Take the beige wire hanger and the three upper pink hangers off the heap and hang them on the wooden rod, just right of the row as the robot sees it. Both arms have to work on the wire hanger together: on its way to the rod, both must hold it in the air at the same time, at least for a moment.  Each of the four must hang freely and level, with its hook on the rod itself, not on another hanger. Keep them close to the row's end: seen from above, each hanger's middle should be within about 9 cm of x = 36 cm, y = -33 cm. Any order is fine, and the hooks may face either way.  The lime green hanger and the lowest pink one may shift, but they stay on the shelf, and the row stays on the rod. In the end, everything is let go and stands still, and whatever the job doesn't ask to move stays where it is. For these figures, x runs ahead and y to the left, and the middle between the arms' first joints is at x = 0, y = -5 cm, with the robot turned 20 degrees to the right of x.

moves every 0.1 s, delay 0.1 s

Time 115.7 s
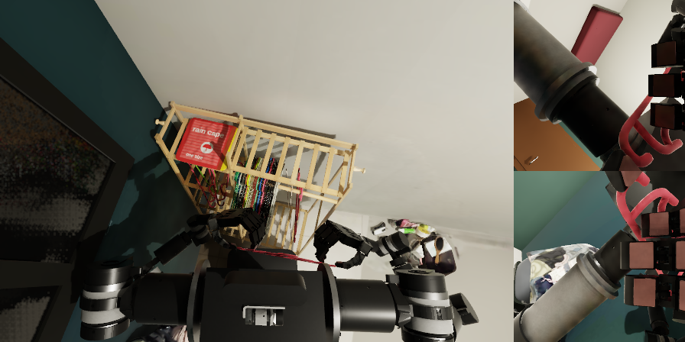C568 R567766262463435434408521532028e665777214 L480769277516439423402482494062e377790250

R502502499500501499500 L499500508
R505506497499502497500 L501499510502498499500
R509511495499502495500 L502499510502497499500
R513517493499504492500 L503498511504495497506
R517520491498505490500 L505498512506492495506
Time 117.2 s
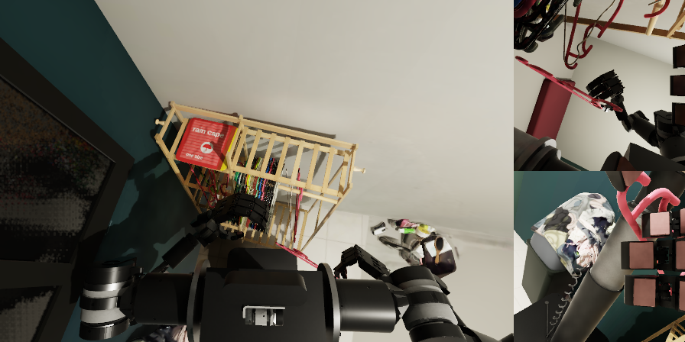C568 R590794242418451470443560557028e679742180 L486766293542459419414512450087e389792242

R514517479495515496500 L490503498503488501505
R512517482496515497500 L488504497502488503505
R507515486497515498500 L485505495500487505505
R503514489497515498500 L482505492500487505500
R499513494499515499500 L480506490499487506505
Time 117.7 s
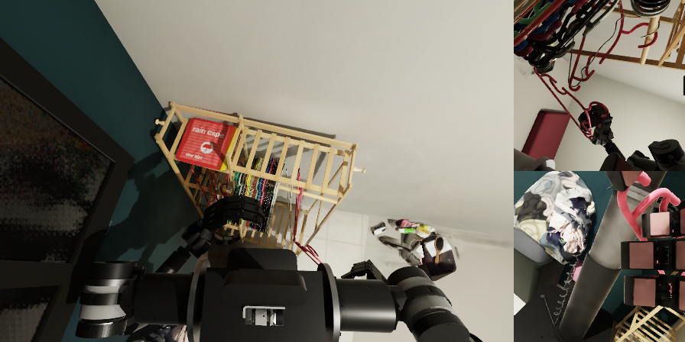C568 R596803232410456497465567566028e671735166 L480767292562465430428510431097e384791225

R495512498500514499500 L479507489498487507505
R490510504501514500500 L477507487497487508505
R487509508502514501500 L476508487497487508500
R482508513503514501500 L476508487497486508505
R477506516504514501500 L476508486497486509500
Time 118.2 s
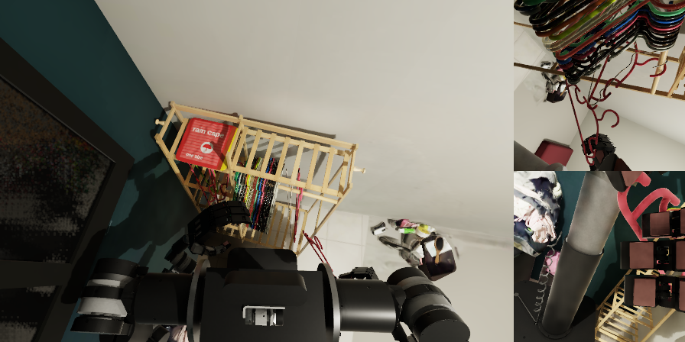C568 R591809234412456520484566574028e654739157 L468771286582474449447499415107e378784199

R472504521506513502500 L476507486497487508505
R469503526507513502500 L477507487497487508500
R466503529507513502500 L481506489497489507500
R463502531508513503500 L483505490497491505500
R462501532508513503500 L487504492498493504505
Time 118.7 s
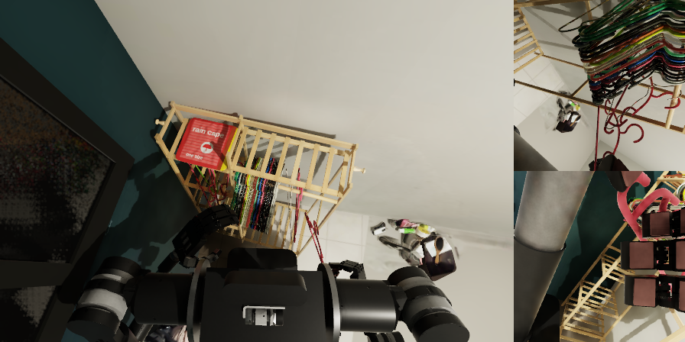C568 R576812247420451536503556583028e630752155 L456774280595486471469489405113e378770176

R463501532508513503500 L491503494499495503505
R467501528508511503500 L495502497499497502500
R470502525507510503500 L498501499
R477502520505508502500
R482500515503506501500
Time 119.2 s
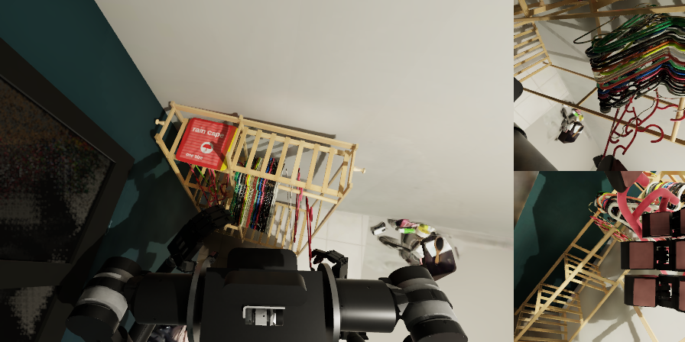C568 R559813262431442544519544588028e605766164 L453775279597489477476487404118e380764169

R490500509502504501500
R495500504
R498500501
R500500500
hold
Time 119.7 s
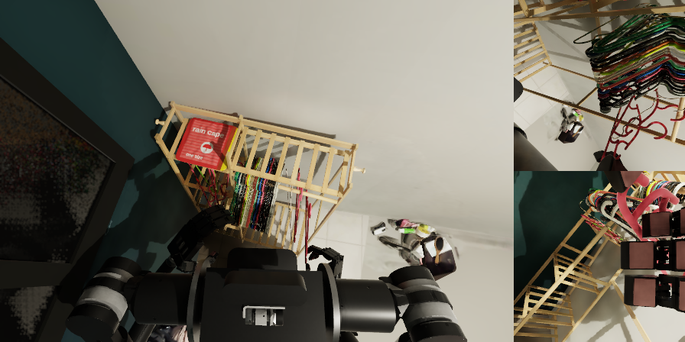C568 R555813266434440545522542588028e599769168 L453775279597489478476487404118e380764169

hold
R500502506
R500503512
R499503514
R499503513
R500504513
R500502508
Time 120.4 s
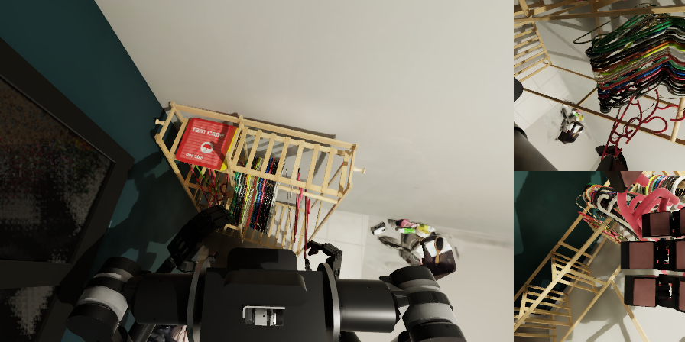C568 R555814272434440545522542588028e598772171 L453775279597489478476487404118e380764169

R500502508501500500500
R500503512
R499503514
R499503514
R500504514
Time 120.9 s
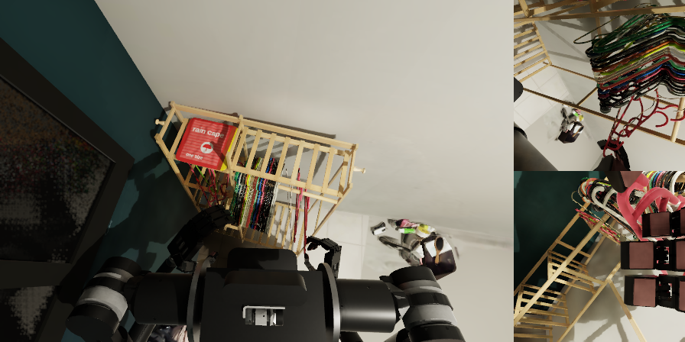C568 R555816278434440545522541588028e598775175 L453775279597489478476487404118e380764169

R500502508
R500501508501500501500
R499501512
R499501514
R500501514501500500500
